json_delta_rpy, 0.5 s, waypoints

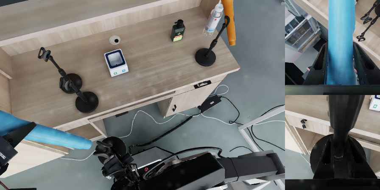R 240 121 187, 92 25 -30, 27 -96 5, 16. L 284 223 509, 56 -56 -61, 3 75 -66, 35. Camera 126 37 879, 36 -14 -92, -37 -93 0

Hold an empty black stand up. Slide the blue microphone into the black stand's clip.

{"right": {"position": {"x": 0.1, "y": -0.3, "z": -0.2}, "grip": 0.00}, "left": {"position": {"x": -23.7, "y": -35.7, "z": -45.0}, "rotation": {"roll": 0.5, "pitch": -0.5, "yaw": 0.0}, "grip": 0.00}}
